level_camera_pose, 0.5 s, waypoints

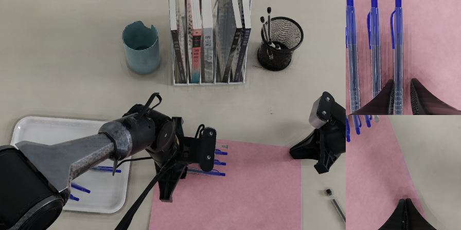R 240 839 283, -69 72 -5, 41 44 80, 0. L -3 835 245, 22 97 -3, -14 0 -99, 17. Camera 853, -2 92 40, 100 2 0
R560710321431572495541544580000 L499709311522597497486500401017

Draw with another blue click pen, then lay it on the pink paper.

R560711321432573495542544580000 L490701311518598497479501402030
